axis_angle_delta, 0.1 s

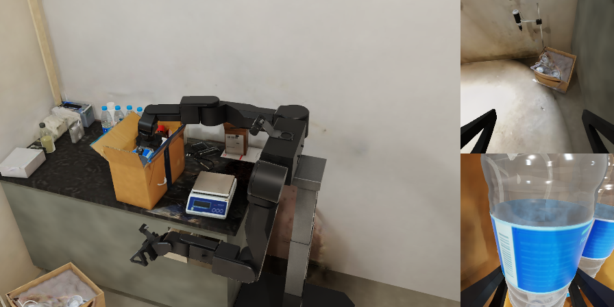R 752 -136 226, 14 -19 -97, 99 3 14, 60. L 614 274 24, 84 11 -52, 3 -99 -16, 99. Base. Camera -104 1257 1301, 26 -78 -56, -95 -32 0

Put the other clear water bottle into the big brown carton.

right position: 0.0 -0.2 -0.1; rotation: 0.17 -0.08 -0.98 0.2; gripper: 5.5
left position: 0.0 0.0 0.0
